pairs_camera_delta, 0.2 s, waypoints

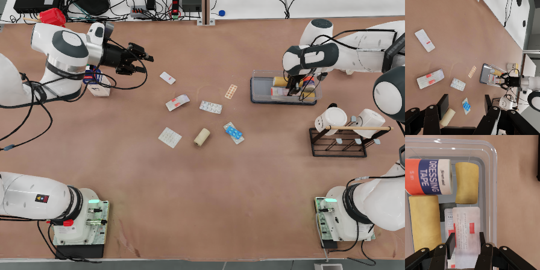R 402 -206 1123, 1 49 87, -5 87 -49, 42. L -207 -263 906, 75 3 66, 60 -45 -66, 62. Camera 1038, -2 -36 -93

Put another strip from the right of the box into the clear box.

R: position x=-2 y=-3 z=+18 rotation rx=+0.4 ry=+0.0 rz=+0.2 grip=-40 | L: position x=+0 y=+0 z=+0 grip=-1
